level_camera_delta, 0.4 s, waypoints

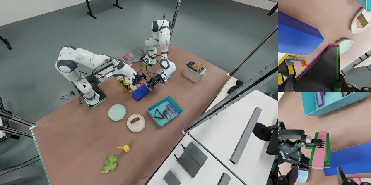R 46 906 740, 56 80 19, -75 59 -28, 70. L 103 982 750, -77 57 -28, 2 -42 -91, 75. Camera 1204, 0 83 55, 100 0 0

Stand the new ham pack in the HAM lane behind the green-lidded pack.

R499498500501500500501 L500496503499500500460
